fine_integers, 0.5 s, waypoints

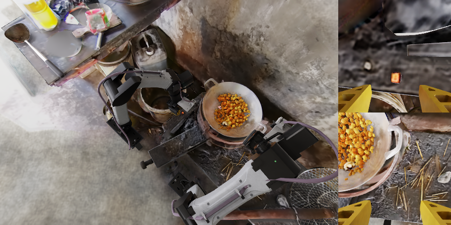R 272 -270 311, 49 0 -87, 3 -100 1, 48. L 284 76 37, -2 -42 -91, -100 -1 2, 47. Camera -30 -124 907, 27 25 -93, 68 -73 0
27158,-27047,31085,30325,521,7970,4837,28398,7647,3652,19846,-19652,4145,4747

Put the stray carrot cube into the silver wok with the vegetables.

27158,-27047,31085,30325,521,7970,4860,28260,6515,1671,19861,-19577,4138,4888
